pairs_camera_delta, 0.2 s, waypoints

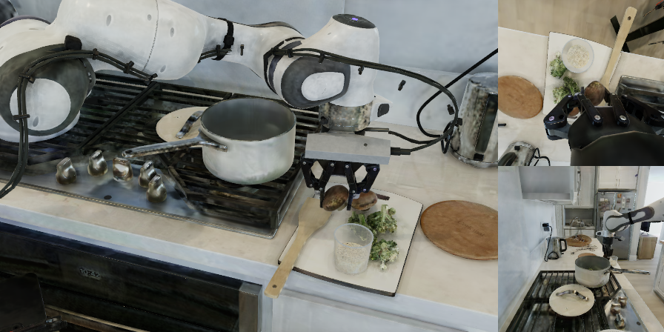R 160 67 1100, -1 86 52, -99 -9 14, 43. Camera 724, 0 -85 -53

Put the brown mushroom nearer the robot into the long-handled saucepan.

position x=-60 y=-133 z=+2 rotation rx=+0.5 ry=+9.7 rz=+5.7 grip=+1
